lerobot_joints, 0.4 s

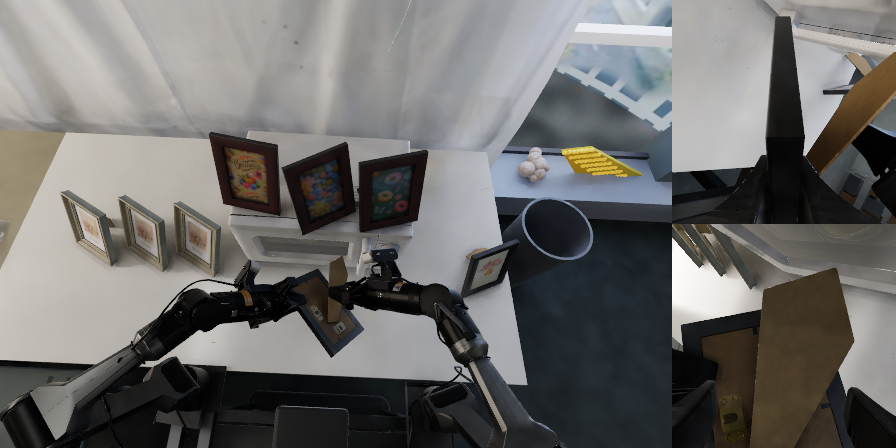R joints 21 67 -47 51 51 -16, 206 -61 245, 20 73 -65, 32 -68 -67, 74. L joints -36 64 -43 -36 36 -51, 177 43 231, 26 -70 -67, 41 -54 73, 12. Camera 4 -38 992, 43 1 -90, 7 -100 2
{"right_j1.pos": 20.9, "right_j2.pos": 67.4, "right_j3.pos": -47.0, "right_j4.pos": 51.0, "right_j5.pos": 51.2, "right_j6.pos": -16.3, "right_grip.pos": 74, "left_j1.pos": -36.3, "left_j2.pos": 63.7, "left_j3.pos": -43.4, "left_j4.pos": -35.5, "left_j5.pos": 36.5, "left_j6.pos": -51.2, "left_grip.pos": 13}

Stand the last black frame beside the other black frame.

{"right_j1.pos": 32.1, "right_j2.pos": 62.2, "right_j3.pos": -53.0, "right_j4.pos": 27.0, "right_j5.pos": 54.0, "right_j6.pos": -16.0, "right_grip.pos": 61, "left_j1.pos": -35.6, "left_j2.pos": 67.5, "left_j3.pos": -40.0, "left_j4.pos": -38.0, "left_j5.pos": 36.8, "left_j6.pos": -54.9, "left_grip.pos": 0}
